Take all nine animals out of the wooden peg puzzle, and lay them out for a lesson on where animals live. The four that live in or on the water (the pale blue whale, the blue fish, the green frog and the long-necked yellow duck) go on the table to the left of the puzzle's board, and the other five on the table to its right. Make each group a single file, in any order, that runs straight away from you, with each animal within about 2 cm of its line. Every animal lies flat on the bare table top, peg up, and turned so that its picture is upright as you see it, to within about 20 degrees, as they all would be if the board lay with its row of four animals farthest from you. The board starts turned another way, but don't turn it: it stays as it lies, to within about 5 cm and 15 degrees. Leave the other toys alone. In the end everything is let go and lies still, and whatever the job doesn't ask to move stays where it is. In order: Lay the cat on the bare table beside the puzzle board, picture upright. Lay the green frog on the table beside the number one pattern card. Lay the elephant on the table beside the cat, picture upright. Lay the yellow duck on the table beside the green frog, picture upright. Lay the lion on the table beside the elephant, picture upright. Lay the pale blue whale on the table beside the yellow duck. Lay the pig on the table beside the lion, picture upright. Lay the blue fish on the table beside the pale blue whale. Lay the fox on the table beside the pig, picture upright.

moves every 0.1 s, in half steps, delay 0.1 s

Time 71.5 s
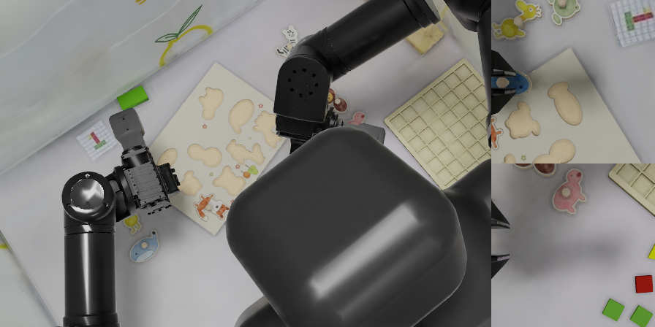C581 R536797304513599497475500403027e578690338 L463796283500600500591500541011e452723210

R460500474 L499502464499462502490
R461500475501498503500 L507502464499462497490
R460500477500498504500 L501502465499462497490
R461502475500498504500 L500502467500460500490
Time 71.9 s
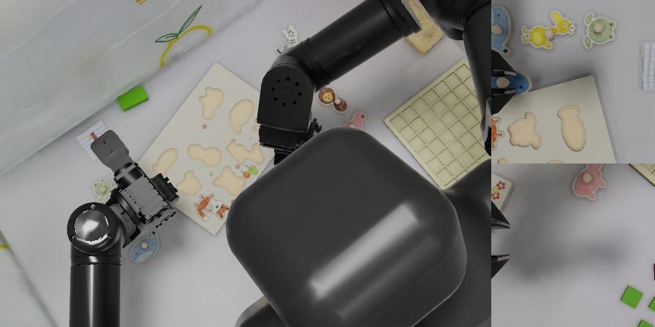C581 R528797300511599497477500403027e573693336 L463795276500600500576500565011e453724199

R460502477 L501504465500460500490e507496448
R461502475501498503500 L504504464498460499490e503492450
R461502475 L501504465498462499490
R461502475501498503500 L505504465501462498490
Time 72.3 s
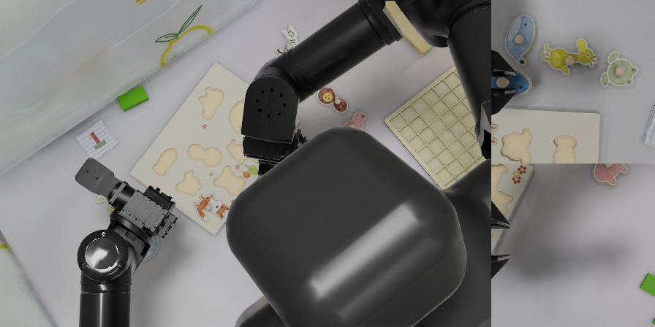C581 R520797295508600498479500402027e567694334 L462796270500600499554501584011e456724189

R460502477 L501504465500460500490
R463502476500500504500 L504504467498462499490
R461502475500498504500e479516482 L503504466498462499490e521496464
R463504476 L502506468500460500490e519492462
